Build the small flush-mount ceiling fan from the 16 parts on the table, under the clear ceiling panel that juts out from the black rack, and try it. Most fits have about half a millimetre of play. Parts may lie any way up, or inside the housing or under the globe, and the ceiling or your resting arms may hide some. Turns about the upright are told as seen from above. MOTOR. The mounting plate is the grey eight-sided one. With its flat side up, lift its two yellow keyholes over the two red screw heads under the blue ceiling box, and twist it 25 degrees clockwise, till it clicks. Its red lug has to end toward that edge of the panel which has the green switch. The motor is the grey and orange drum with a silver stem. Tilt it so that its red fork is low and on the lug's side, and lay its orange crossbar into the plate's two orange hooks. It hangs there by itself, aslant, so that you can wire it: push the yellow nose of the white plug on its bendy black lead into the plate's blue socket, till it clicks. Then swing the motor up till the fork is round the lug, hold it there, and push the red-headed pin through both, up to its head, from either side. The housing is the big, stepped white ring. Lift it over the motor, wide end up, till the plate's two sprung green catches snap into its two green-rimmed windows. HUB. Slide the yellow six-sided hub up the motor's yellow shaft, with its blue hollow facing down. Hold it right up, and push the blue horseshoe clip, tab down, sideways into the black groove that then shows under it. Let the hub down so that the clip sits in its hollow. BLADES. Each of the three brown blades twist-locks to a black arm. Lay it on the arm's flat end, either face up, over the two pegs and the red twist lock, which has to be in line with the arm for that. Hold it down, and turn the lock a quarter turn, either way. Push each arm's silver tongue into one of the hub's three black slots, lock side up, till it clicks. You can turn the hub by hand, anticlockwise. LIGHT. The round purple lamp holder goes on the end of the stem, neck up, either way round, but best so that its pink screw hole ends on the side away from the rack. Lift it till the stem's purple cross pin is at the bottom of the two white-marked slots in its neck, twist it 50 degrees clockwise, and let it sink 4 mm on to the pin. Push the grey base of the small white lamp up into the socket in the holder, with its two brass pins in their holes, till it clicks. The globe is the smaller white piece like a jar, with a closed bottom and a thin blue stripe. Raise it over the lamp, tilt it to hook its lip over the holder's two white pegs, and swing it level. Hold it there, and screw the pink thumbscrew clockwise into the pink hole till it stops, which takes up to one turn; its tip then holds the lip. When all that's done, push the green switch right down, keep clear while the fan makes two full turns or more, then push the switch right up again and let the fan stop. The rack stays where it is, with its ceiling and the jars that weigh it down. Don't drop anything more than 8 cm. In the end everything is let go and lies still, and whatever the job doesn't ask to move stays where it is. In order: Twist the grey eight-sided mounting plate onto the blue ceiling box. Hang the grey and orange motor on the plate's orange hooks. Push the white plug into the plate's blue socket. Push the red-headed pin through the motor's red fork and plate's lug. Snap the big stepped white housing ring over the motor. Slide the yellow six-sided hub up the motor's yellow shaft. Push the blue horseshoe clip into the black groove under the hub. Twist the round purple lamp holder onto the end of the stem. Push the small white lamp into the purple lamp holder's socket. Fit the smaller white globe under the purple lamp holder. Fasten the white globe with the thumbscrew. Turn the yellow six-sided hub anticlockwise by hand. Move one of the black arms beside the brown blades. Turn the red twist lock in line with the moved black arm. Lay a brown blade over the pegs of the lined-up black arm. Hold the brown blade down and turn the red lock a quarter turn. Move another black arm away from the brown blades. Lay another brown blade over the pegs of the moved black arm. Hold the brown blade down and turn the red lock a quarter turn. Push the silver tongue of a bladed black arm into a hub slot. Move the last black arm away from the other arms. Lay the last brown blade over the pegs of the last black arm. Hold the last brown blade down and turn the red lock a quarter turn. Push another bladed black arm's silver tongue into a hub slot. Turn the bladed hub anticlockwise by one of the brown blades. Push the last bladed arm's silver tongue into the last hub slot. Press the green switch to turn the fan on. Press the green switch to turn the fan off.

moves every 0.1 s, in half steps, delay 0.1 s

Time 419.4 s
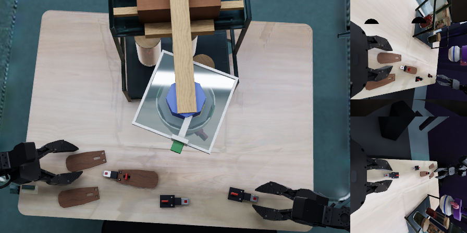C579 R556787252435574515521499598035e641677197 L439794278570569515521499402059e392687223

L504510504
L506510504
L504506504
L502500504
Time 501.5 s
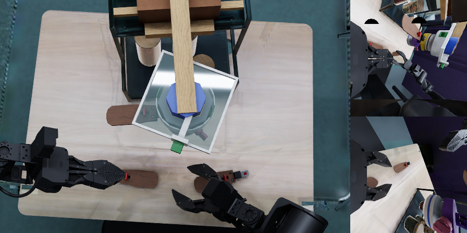C579 R506786264434567535554510583066e612710193 L473742265586551494513466407000e381653221

R486508501506486502500 L463472514
R484506499504486504500e503502526 L465474516500500498500e502468508
R474502501506480508500 L457460520e502462510
R472508501508476508500 L443456529502500498500
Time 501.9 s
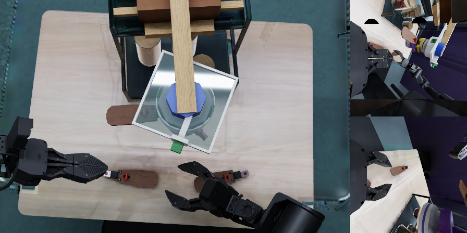C579 R500786264427562529543508590066e612711197 L464734268588548493512464407000e382646222

R484508503506486504500 L467472519
R482506501506486504500 L467472523502498498500
R476504497508480506500 L461458528502500496500
R474506501508478508500 L450454536504498498500
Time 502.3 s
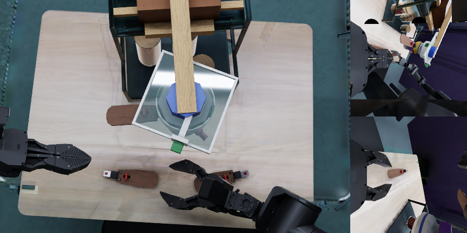C579 R496787264421557523531505595066e610712202 L457727272589545493511464407000e382641222

R472508501508476510500 L466456552510496500500
R470510503510474510500 L481460563514494499500
R478510503510478506500 L492468554512494499500
R492508504504490502500 L508482556512494501500
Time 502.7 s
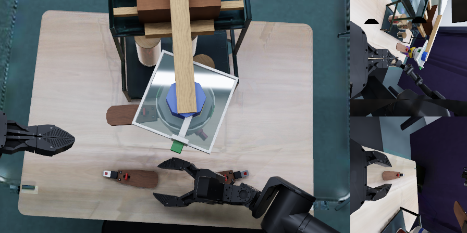C579 R490788264414550512515501599066e607713208 L451719281590544499514469406000e382639222

R500506500 L523488563514492501500
R500502498 L529484571518492501500
L535492565516492501500
L543496562516492501500
